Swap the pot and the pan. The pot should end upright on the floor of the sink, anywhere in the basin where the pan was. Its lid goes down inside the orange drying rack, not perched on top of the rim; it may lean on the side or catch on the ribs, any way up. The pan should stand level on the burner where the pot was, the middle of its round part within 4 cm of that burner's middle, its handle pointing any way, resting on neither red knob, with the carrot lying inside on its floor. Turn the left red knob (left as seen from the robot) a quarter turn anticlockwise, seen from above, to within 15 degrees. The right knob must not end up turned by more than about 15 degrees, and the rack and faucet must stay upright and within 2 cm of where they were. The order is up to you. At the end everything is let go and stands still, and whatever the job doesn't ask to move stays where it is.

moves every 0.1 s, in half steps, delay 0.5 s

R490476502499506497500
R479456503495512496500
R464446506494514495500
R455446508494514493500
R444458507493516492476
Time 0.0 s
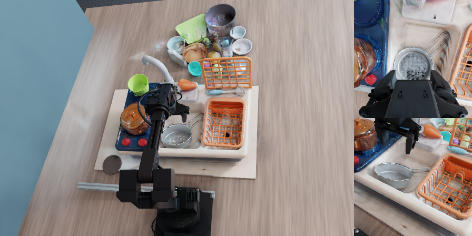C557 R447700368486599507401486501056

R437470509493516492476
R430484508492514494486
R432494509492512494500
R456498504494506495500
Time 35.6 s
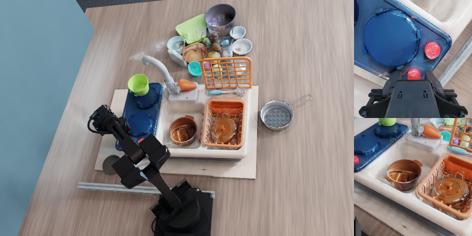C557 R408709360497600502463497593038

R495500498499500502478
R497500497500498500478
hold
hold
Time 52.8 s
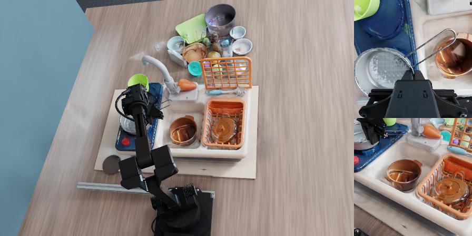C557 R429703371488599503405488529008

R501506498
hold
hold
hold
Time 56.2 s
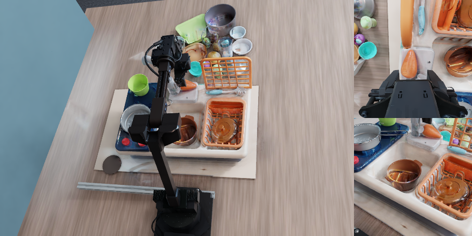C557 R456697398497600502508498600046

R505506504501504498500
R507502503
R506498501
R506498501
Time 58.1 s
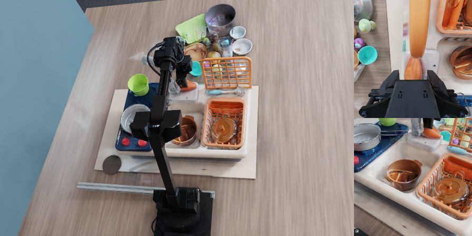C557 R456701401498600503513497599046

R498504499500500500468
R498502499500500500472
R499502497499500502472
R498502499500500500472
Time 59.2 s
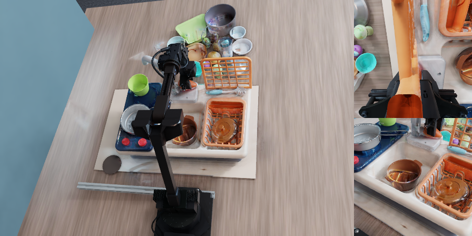C557 R458707401498600503519498598029

R502488501
R500490500
R500490500
R500492500
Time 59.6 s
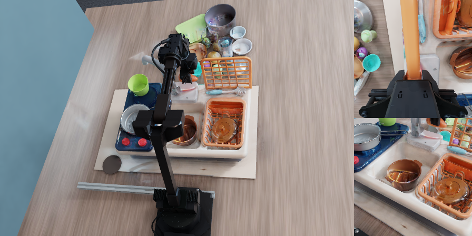C557 R460699401498600502522499598029

R502494501
R500496500
hold
hold
hold
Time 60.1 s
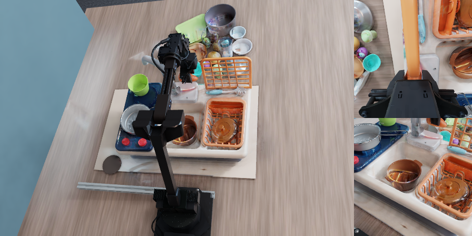C557 R460699401498600502522499598029

hold
R496494474499492502490
R492488450500486500490
R488484435500484500490
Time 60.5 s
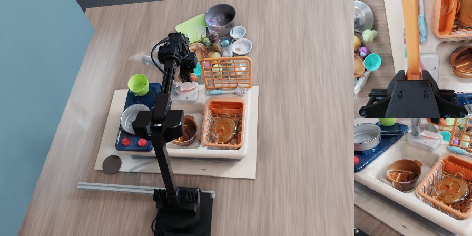C557 R460698401498600502521498598029

R486488434500482500490
R476488436502480501490
R466490440502480501490
R448494454500480500490
R434496466500478500490
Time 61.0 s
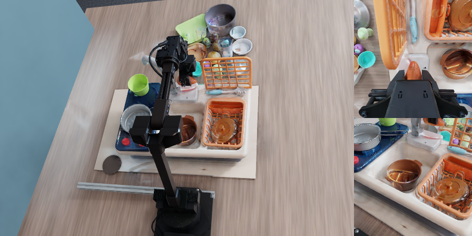C557 R460695394498600501514499599029

R429500477500478500490
R430502486502480501490
R426502488500484500490
R426502488500486500490
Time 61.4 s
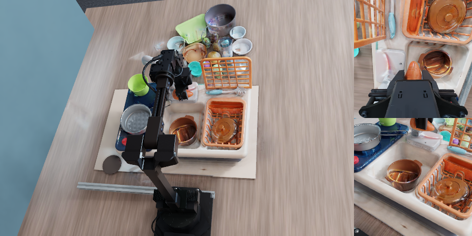C557 R456693382498600501502499600028

R426504488500486500490
R426504488500486500490
R427510487500486500490
R428514489499486502490
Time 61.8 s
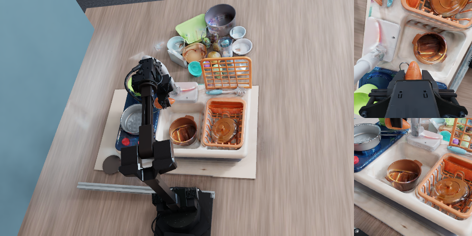C557 R442692378498600501484499599028

R456512495
R475532497
R480544500500504500490
R482548496
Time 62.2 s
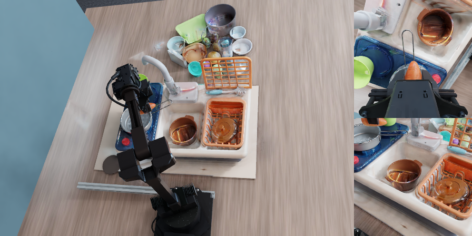C557 R428691375498600501471498596028

R486534496
R492528499
R493530497
R495530496
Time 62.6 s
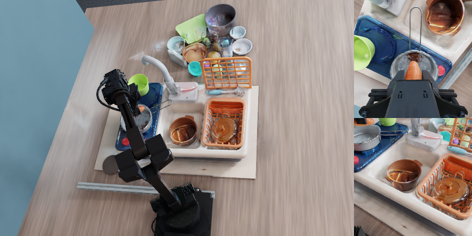C557 R421693375497600503465496594028

R495526498
R495526498
R494528495
R495526496
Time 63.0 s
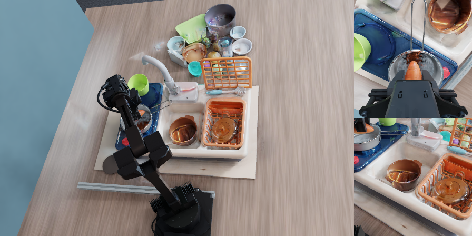C557 R420699375497600503464496593028

R495522498
R495516498498504499516
R495512498498504499516
R495510498498504499513
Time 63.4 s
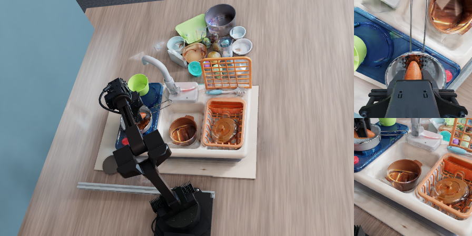C557 R419702375497600503464496593028

R495510498
R496510498
R496510498
R497508497
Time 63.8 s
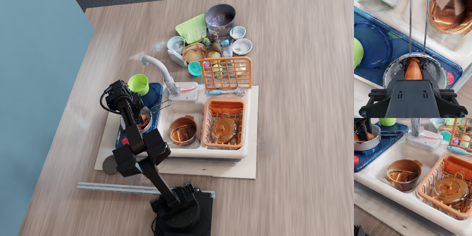C557 R419704375497600503464496593030

R499506497
hold
hold
hold
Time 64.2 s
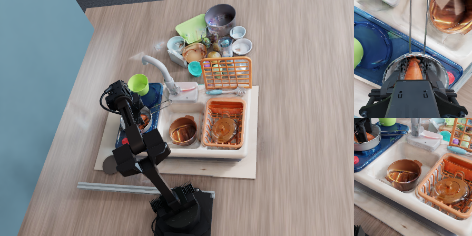C557 R419705375497600503465496594043

hold
R498468499
R499436502
R510412498502500501513
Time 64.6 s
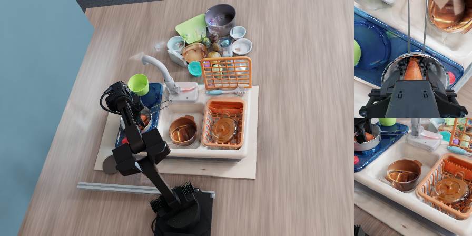C557 R419705374497600502466497594043

R520402494503500503513
R534408489505500504507
R542422484
R531454490
R511478496
R503490499
